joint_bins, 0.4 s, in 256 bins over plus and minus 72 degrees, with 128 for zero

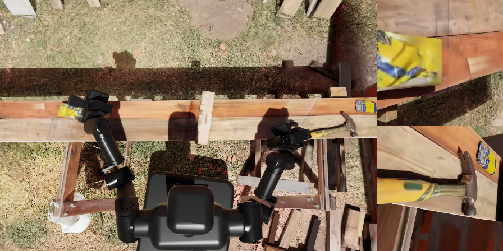R joints 4 -13 -28 -114 -51 41 -77, 380 -585 50, 19 -82 -54, -97 -22 -1, 63. L joints -29 14 19 -85 55 41 90, 512 547 71, 11 70 -70, 99 -15 0, 105. Camera 149 5 1471, 20 0 -98, 0 -100 0

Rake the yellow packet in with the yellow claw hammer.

129 129 130 135 132 121 134 132 128 128 128 128 128 128 128 255
